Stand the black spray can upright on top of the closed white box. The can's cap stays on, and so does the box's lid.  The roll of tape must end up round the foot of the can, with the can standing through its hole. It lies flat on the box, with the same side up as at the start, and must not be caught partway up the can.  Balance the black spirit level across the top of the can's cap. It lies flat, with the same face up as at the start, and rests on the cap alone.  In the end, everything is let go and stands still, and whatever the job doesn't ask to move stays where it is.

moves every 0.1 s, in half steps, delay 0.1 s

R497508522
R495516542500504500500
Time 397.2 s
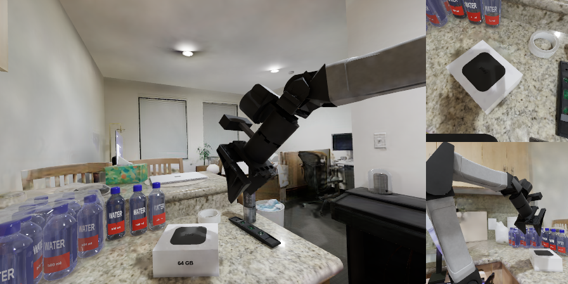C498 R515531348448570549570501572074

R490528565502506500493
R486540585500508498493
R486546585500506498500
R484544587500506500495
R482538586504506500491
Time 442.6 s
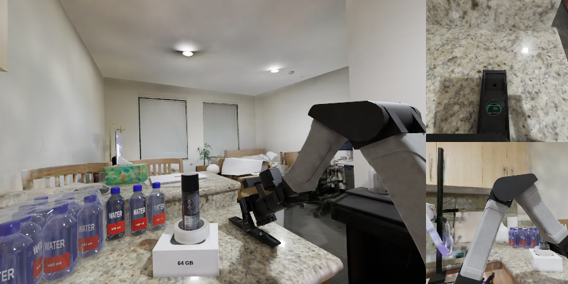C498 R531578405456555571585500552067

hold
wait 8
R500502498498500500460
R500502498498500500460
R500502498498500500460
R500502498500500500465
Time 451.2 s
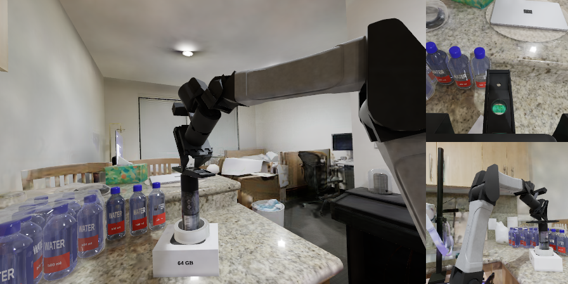C498 R481517373457555571585498553036

R502502496
R502502496
R502502496
R502502496
R504502496
R504502496
R502502496
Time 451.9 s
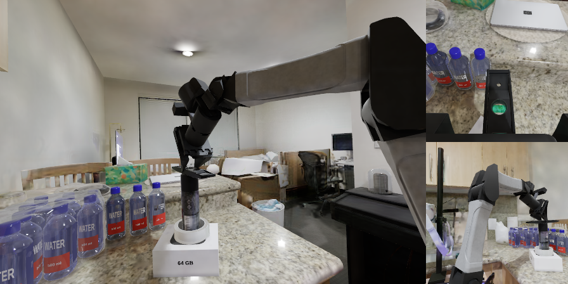C498 R481518373457555572585499552036

hold
hold
R502502498498500498523
R502502498498498498523
R502502498498498498523
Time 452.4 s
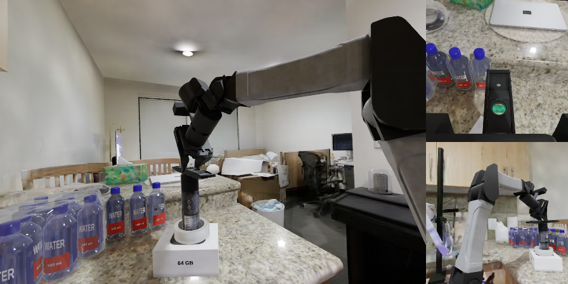C498 R481518373457555572585499552045

R500502498498498498505
hold
hold
hold
R498496500
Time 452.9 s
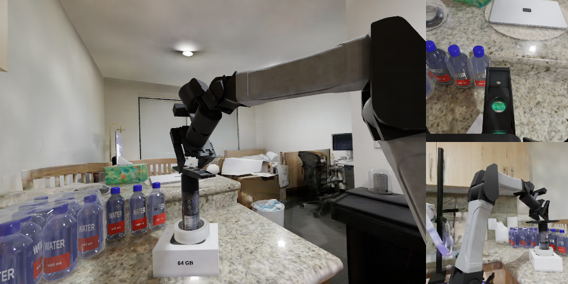C498 R481518372458556571585498552059

R503474492502498502505
R508452483502500502505
R523424454502500502514
R538402432504500504511
R544416433504502504506
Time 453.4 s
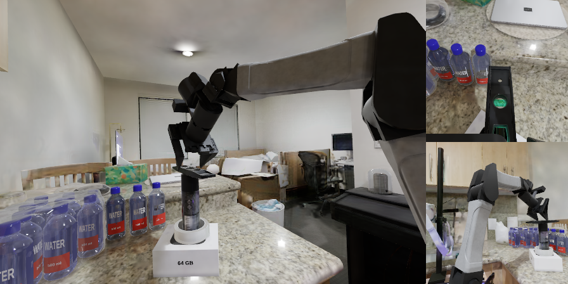C498 R482514369457557570584498554072

R546434449504504504500
R537454472502508502500
R528474485502508500500
R522484486500508500500
R520484486502506500500
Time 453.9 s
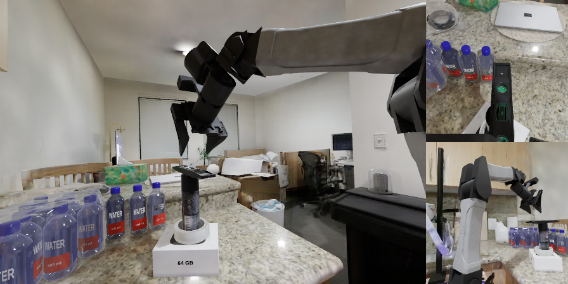C498 R487505359456556570584499555074

R520478486504506502500
R522472486504506504500
R519474488504506504500
R517482494504506502500
R512486497504506502500
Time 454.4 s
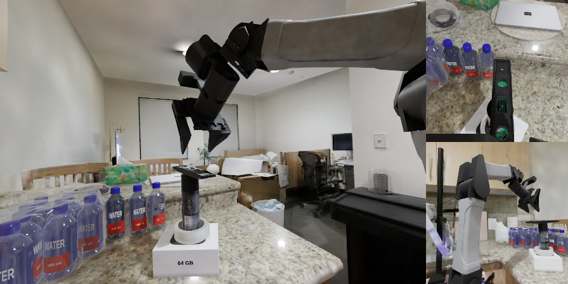C498 R489503356456557569584499555074

R510488501504506502500
R510490501502506502500
R512490501502506502500
R510488501504506502500
R510488501504504502500
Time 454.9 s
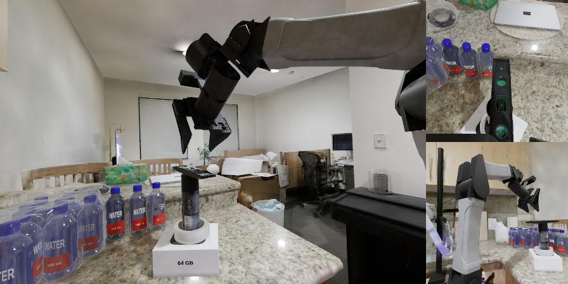C498 R490503356456557570584498554074

R506490501
R502496502
hold
R496506502
R496506502
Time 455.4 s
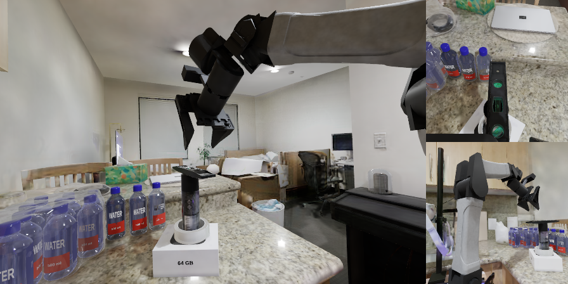C498 R491501356457555571585499553074

R496506502
R496506502
R496506502
R496506502
R496506502
R496506502
R496504502
R496502502
R496502502
R496502502
hold
R496502502
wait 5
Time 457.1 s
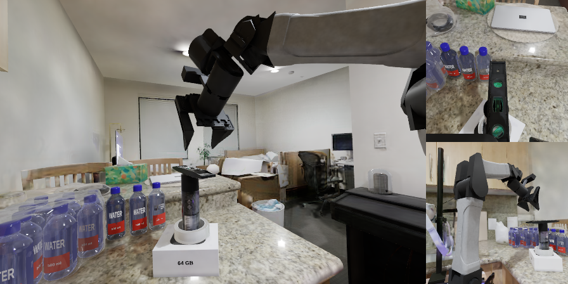C498 R491501356457555571585499553074

hold
hold
hold
hold
hold
hold
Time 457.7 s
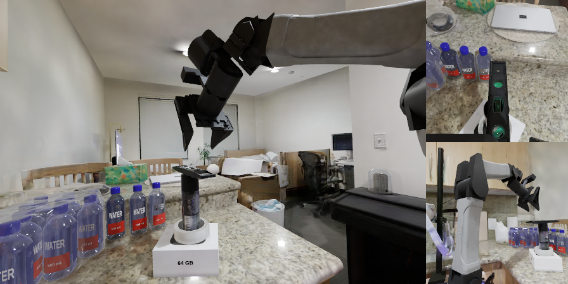C498 R491501356457555571585498553074

done
